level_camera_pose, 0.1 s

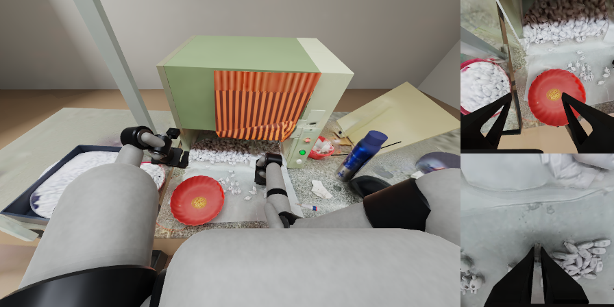R 171 686 448, 3 98 22, 99 0 -15, 11. L -222 481 417, 7 90 42, 99 0 -17, 89. Base. Camera 698, 0 72 70, 100 0 0
R543671362503598522599500485011 L444620354507590542599500483089 B500500500

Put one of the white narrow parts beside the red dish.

R543671362504598521599500485004 L444620354508590542599500483090
